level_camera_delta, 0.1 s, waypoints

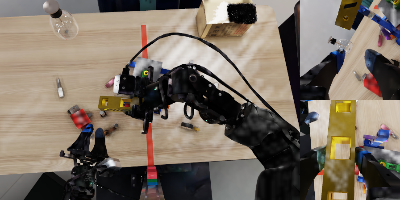R -56 546 110, -65 76 -4, 9 12 99, 34. L -144 575 51, 15 14 98, 48 85 -19, 30. Camera 750, 1 98 22, 100 -1 0

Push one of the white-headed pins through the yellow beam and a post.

R522488540513514513466 L481496513490487488499
